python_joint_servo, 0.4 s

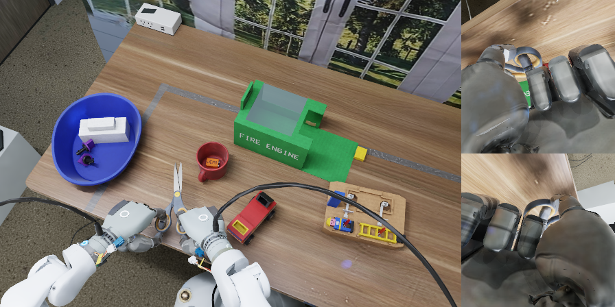R joints -48 -16 -63 -121 -71 -26 42, 322 221 74, -4 25 -97, -92 -38 -6, 5, tips -49 -155 229, -49 -167 230, -23 -142 136, -2 -144 133, 17 -151 126. L joints 121 41 -24 -134 39 -3 -6, 311 270 71, 13 -22 -97, 96 27 7, 4, tips -72 156 214, -73 170 216, -45 148 126, -24 150 123, -4 157 116. Camera 111 14 1034, 43 16 -89, 35 -94 0
right.servo_j([-0.844, -0.284, -1.097, -2.109, -1.233, -0.458, 0.739])
right.gripper.move(0.005)
right.move_thumb(-0.049, -0.155, 0.229)
right.move_index(-0.049, -0.167, 0.230)
right.move_middle(-0.023, -0.142, 0.136)
right.move_ring(-0.002, -0.144, 0.133)
right.move_little(0.017, -0.151, 0.126)
left.servo_j([2.109, 0.712, -0.426, -2.342, 0.681, -0.046, -0.107])
left.gripper.move(0.004)
left.move_thumb(-0.072, 0.156, 0.214)
left.move_index(-0.073, 0.170, 0.216)
left.move_middle(-0.045, 0.148, 0.126)
left.move_ring(-0.024, 0.150, 0.123)
left.move_little(-0.004, 0.157, 0.116)

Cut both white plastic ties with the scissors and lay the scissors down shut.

right.servo_j([-0.844, -0.209, -1.125, -1.933, -1.239, -0.464, 0.627])
right.gripper.move(0.000)
right.move_thumb(-0.049, -0.154, 0.229)
right.move_index(-0.049, -0.166, 0.230)
left.servo_j([2.016, 0.708, -0.309, -2.245, 0.725, 0.006, -0.062])
left.gripper.move(0.000)
